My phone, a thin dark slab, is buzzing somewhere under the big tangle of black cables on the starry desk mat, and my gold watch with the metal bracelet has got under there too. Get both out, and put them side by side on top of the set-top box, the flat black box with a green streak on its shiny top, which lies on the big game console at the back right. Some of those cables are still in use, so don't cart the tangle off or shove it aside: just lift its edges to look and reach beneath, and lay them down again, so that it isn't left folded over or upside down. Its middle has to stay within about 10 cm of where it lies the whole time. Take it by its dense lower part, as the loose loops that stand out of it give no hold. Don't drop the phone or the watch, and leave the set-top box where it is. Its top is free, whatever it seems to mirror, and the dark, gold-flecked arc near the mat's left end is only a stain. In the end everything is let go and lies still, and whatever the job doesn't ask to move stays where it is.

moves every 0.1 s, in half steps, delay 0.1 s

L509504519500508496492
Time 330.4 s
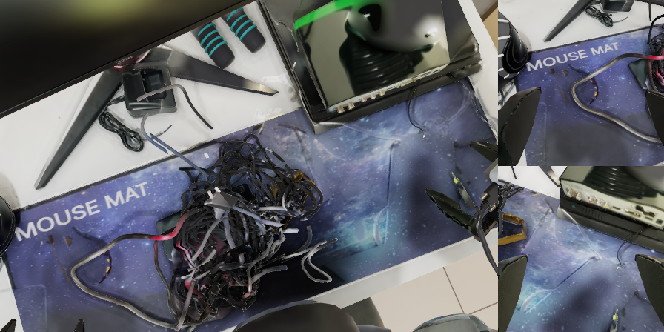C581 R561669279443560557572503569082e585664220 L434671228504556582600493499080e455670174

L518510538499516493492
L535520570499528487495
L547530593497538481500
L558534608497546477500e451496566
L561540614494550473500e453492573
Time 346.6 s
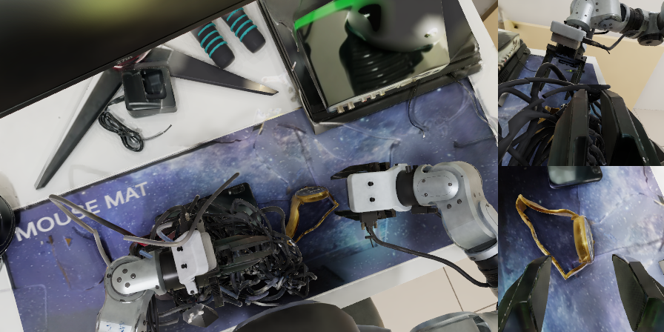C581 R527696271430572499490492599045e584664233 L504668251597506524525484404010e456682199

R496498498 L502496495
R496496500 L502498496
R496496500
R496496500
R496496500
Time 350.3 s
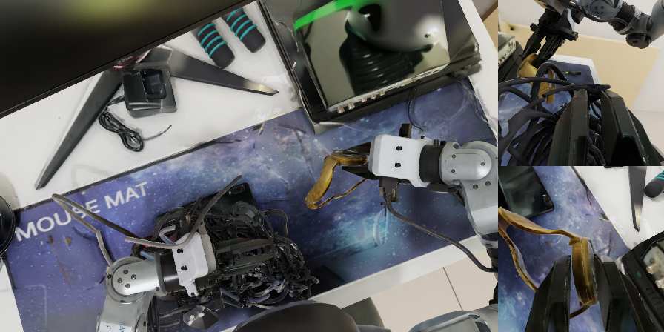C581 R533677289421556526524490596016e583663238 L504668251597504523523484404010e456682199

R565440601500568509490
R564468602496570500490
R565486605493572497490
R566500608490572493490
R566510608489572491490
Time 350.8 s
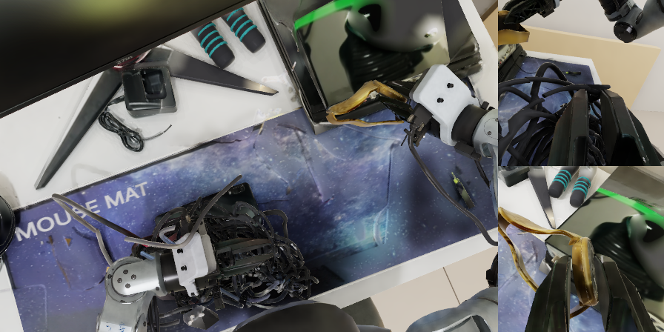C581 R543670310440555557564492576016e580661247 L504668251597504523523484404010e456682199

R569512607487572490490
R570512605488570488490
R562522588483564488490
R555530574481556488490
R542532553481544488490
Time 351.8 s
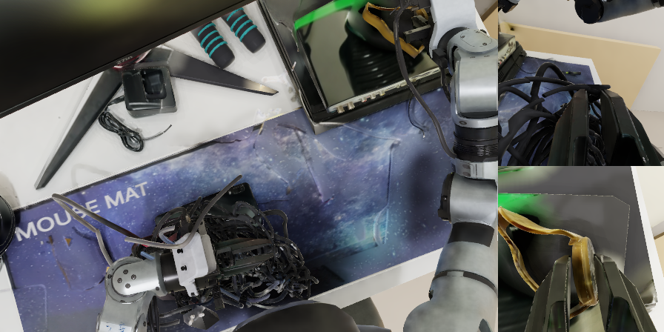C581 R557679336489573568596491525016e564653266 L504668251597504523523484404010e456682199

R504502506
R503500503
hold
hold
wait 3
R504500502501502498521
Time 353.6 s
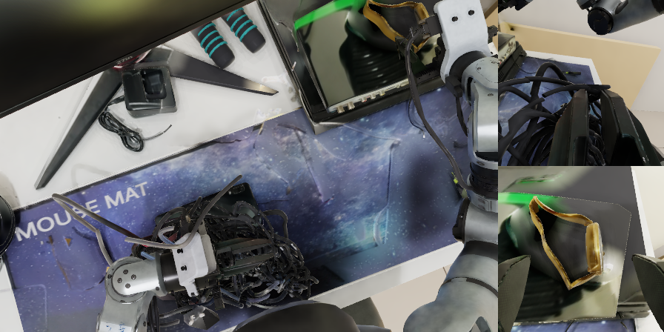C581 R553674323466563570588494547080e574660255 L504668251597504523523484404010e456682199

R435490408508430517500
R434492410508430517500
R438498412508430517500
R437502415508430517500
R436510417506430516500
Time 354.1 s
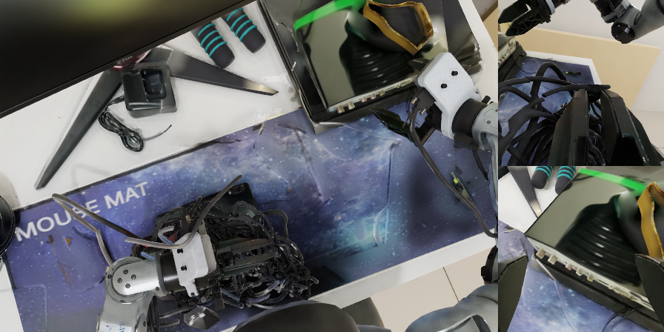C581 R541676305432556547557500582081e581663244 L504668251597504523523484404010e456682199

R425524413504432506500
R416542407501434498500
R407554409499434493500
R404562414498436490500
R404568421498438490500
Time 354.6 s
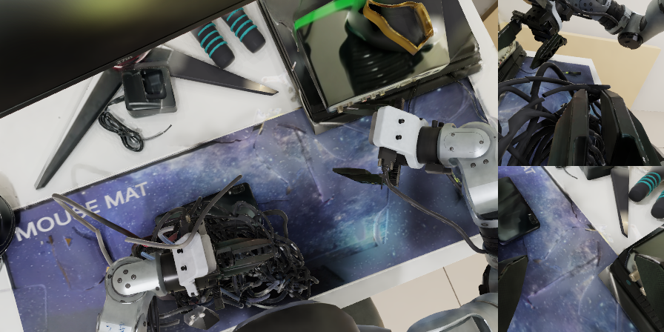C581 R522683286417555508510499600081e579666242 L504668251597504523523484404010e456682199

R406570422498440490500
R410568430497450492500
R416562437497460492500
R420556448496470494500
R422552455498478495500
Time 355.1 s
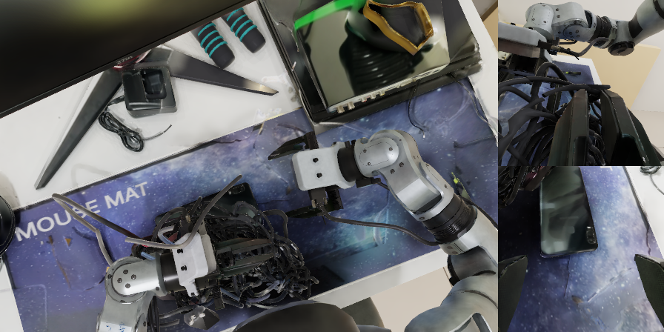C581 R502696272423559478473500596081e570670249 L504668251597504523523484404010e456682199

R431546463498484495500
R442540468499486497500
R458528475498490499500
R468518479498492499500
R481506488
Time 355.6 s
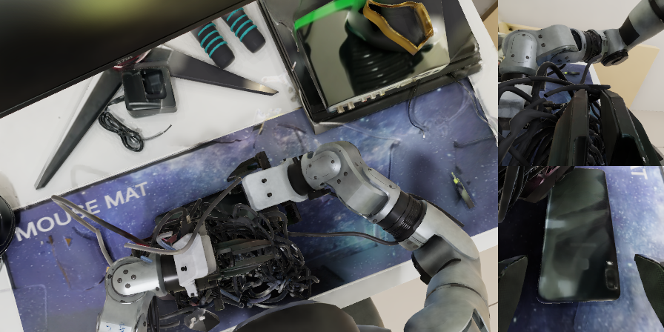C581 R490704267427562472464500593081e561674251 L505667251597504522523484404010e456682199

R489502491
R494500493
R496498494
R496496494
R493496495
R495496496
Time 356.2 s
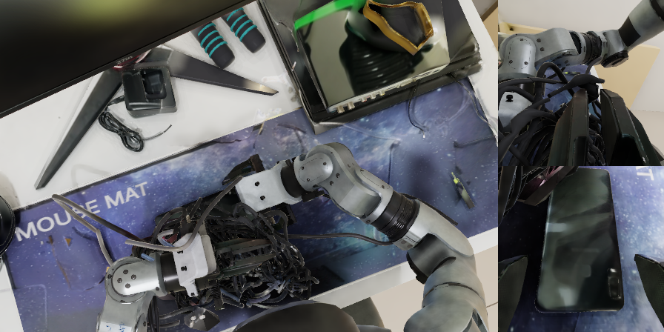C581 R489704266427562471464501593081e559674252 L504667251597504523523484404010e456682199

R497496497
R499498497
R499498497
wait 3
R485508494
R470516489499502502500
R466524487
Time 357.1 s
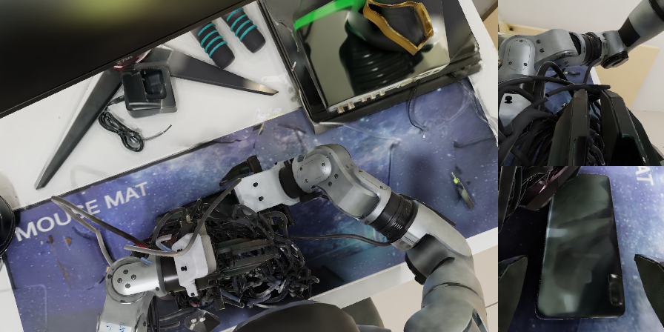C581 R486704264426560469463502593081e558675251 L504667251597504523523484404010e456682199

R471528492501504498500
R480528496
R486526498
R490524498
R489524495
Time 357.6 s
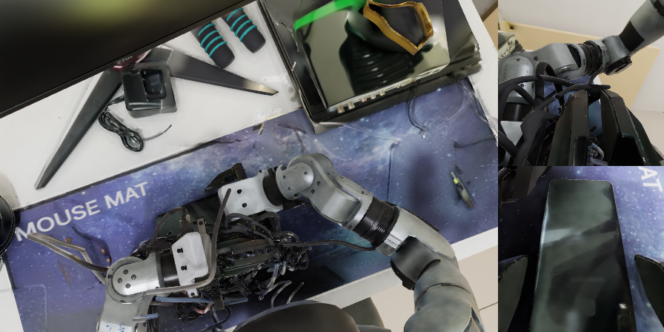C581 R482708264425559471466502594081e554676250 L504668251597505523523483404010e456682199

R492518494503500497460
R497510497503500499460
R502506501503500497460
R502506501502500496460
R502506501501500498460
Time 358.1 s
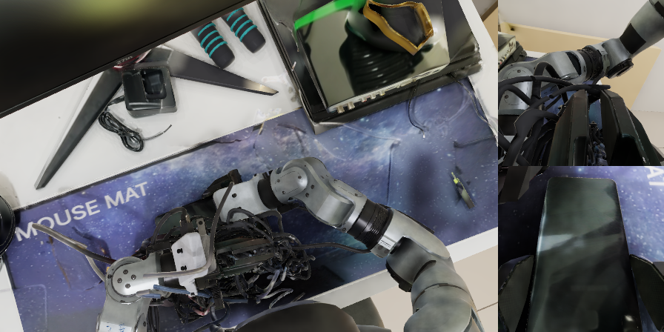C581 R481710263425559471465502594072e553677250 L504668251597504523524484404010e456682199

R502506501
R502506501
R502506501
R502506501
R502506501
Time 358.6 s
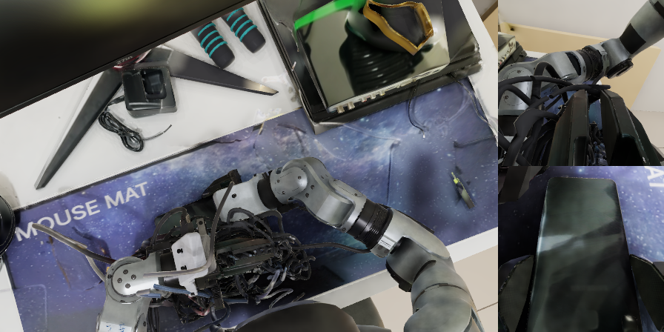C581 R480710263425559471464501593072e554677250 L504667251597504523523484404010e456682199

R525494509501504498490
R545484517500506500490
R570464529497508503490
R579446534497510507490
R579416539498518514490
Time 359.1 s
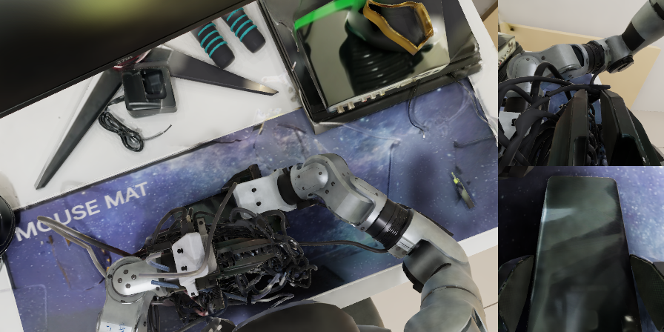C581 R492708267425561474469502595072e562675248 L505667251597504523523484404010e456682199

R580398542499526517490
R583388545498532519490
R584382548500536520490
R584392558503540519490
R586402568504544517490
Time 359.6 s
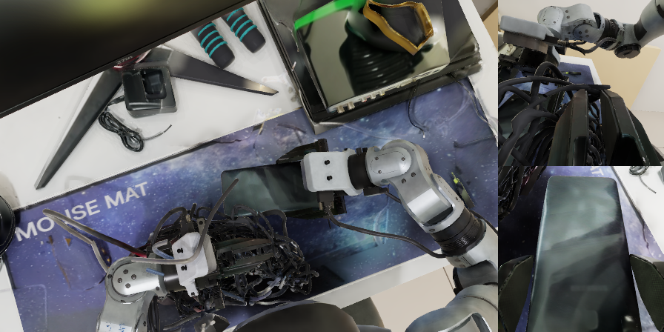C581 R513686277415552496496502600072e575670242 L504667251597504523523484404010e456682199

R576428575503554512490
R569446576504564511490
R562464582505570509490 L496510518490494502491
R564472587506572507490 L491520535481486505491
R561480590505574504490 L485534559468480508491
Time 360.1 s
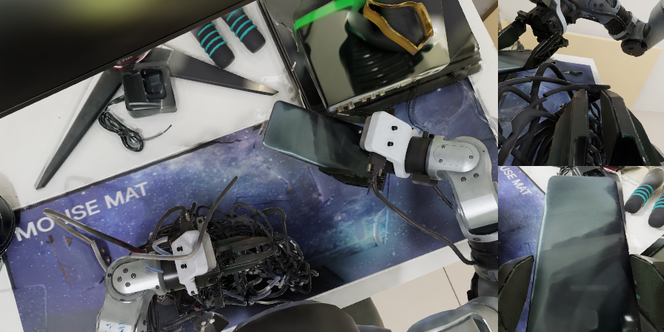C581 R525678292418547533538502592072e577670240 L504669254596507526527480406010e456681201

R557484590503574503490 L481540568462476507491
R541490590497572497490 L481544574458474510491
R531498588491570490490 L479548574457472509491
R520508579487564485490 L480550570457474509491
R514516567485560485490 L479556567454474510491
